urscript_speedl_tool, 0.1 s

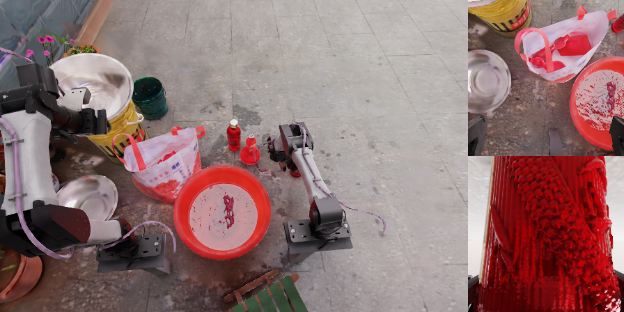R 335 1108 658, 84 52 16, -20 2 98, 80. L -420 550 438, -3 89 46, 100 -1 9, 90. Camera 1248, -1 85 53, 100 2 0

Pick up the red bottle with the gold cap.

speedl(in_tool([-0.134, 0.013, -0.052, 0.01, -0.33, -0.02]), a=5) # right
rq_move(144) # right
speedl(in_tool([0.000, 0.000, 0.000, 0.00, 0.00, 0.00]), a=5) # left
rq_move(0) # left
